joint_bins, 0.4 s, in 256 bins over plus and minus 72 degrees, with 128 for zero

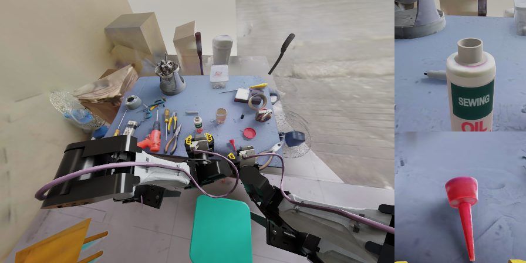R joints 58 95 14 48 32 18, 244 -81 47, 83 33 -45, 37 -93 0, 47. L joints -66 108 39 18 -84 -51, 271 98 106, 94 34 -7, 34 -94 -1, 65. Camera 60 -2 568, 45 21 -87, 23 -97 -12

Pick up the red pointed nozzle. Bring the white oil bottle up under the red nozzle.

121 127 132 127 119 122 124 131 133 124 157 131 148 173
